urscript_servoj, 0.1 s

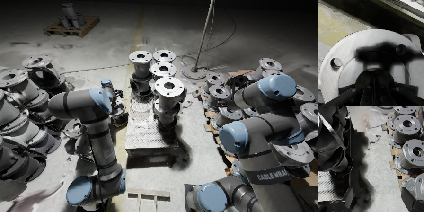R joints -71 -52 -111 -78 82 16, 369 -356 626, 48 2 -88, 2 -100 -2, 87. L joints -73 -127 -93 -51 90 77, 666 371 188, -1 -1 -100, -86 -50 1, 6. Camera -52 -43 1112, 64 1 -77, 5 -100 3
servoj([-1.2372, -0.9158, -1.9375, -1.3700, 1.4379, 0.2793]) # right
rq_move(1) # right
servoj([-1.2711, -2.2106, -1.6156, -0.8910, 1.5705, 1.3365]) # left
rq_move(237) # left

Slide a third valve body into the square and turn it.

servoj([-1.2706, -2.2072, -1.6186, -0.8910, 1.5704, 1.3063]) # left
rq_move(194) # left
